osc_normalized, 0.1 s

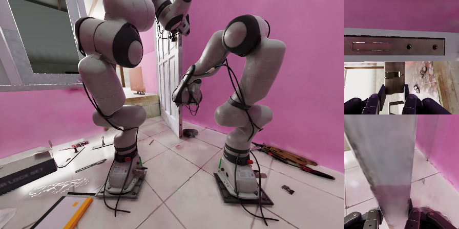R 463 -5 324, 73 30 -62, 37 -93 -1, 39. L 452 69 857, 94 28 -18, -17 -7 -98, 33. Camera -532 -1 537, 96 7 -28, 6 -100 -2

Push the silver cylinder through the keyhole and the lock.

[0.000, 0.002, 0.000, 0.000, 0.000, 0.000, 0.99, 0.002, -0.003, 0.000, 0.000, 0.000, 0.000, 1.00]
